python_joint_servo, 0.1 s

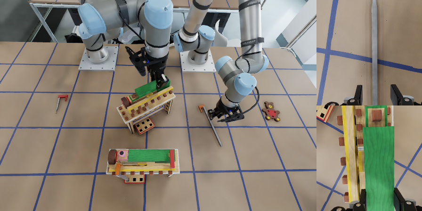R joints 120 -75 80 -96 -90 89, 460 43 292, 0 0 -100, -86 -51 0, 40. L joints -75 -104 -117 -49 90 2, 519 378 73, 0 0 -100, 23 -97 0, 44. Camera 869 24 809, -50 5 -87, 2 100 4
right.servo_j([2.092, -1.314, 1.402, -1.673, -1.578, 1.559])
right.gripper.move(0.040)
left.servo_j([-1.305, -1.814, -2.037, -0.848, 1.562, 0.042])
left.gripper.move(0.044)

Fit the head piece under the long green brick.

right.servo_j([2.092, -1.312, 1.409, -1.681, -1.579, 1.559])
right.gripper.move(0.000)
left.gripper.move(0.043)
